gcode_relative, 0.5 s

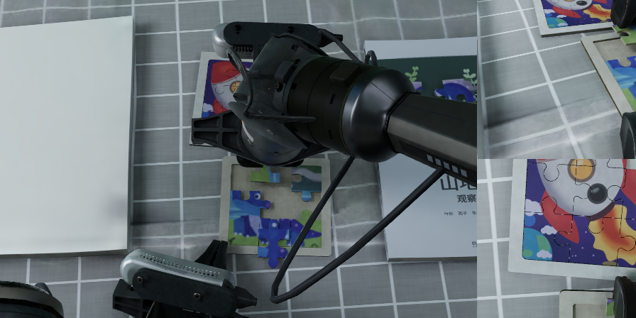R 318 3 25, 28 2 -96, -2 -100 -3, 6. L 210 50 14, 88 -23 -42, -26 -97 -1, 0. Camera -25 19 711, 43 2 -90, 1 -100 -2

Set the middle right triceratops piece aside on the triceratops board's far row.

T1 G91 G1 X0.5 Y0.1 Z0.1 A0.0 B0.0 C0.0 S2.2
